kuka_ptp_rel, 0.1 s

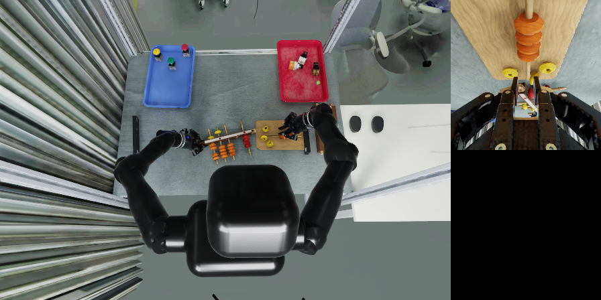R joints -70 -32 104 -43 -122 57 19, 465 -232 78, 3 56 -83, -100 4 0, 24. L joints -56 31 -94 -61 -42 -32 -6, 420 143 15, 17 -60 -78, 96 26 0, 21. Camera 8 14 1247, 30 2 -96, 1 -100 -2

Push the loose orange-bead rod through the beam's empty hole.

R: PTP_REL {A1 0.79, A2 1.41, A3 -0.03, A4 1.09, A5 -0.39, A6 -0.71, A7 -0.27}
R: GRIP(25.1)
L: GRIP(0.0)
